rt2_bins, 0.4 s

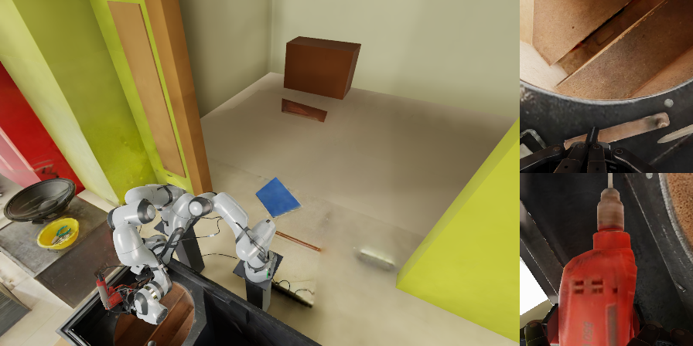R 506 -249 145, 9 -95 -29, 47 30 -83, 78. L 309 -248 17, 7 -4 -100, 77 -64 7, 1. Camera 617 687 1507, -66 -36 -66, -48 88 0

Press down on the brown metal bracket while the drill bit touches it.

0 127 130 115 128 128 128 149 128 128 128 128 128 128 255
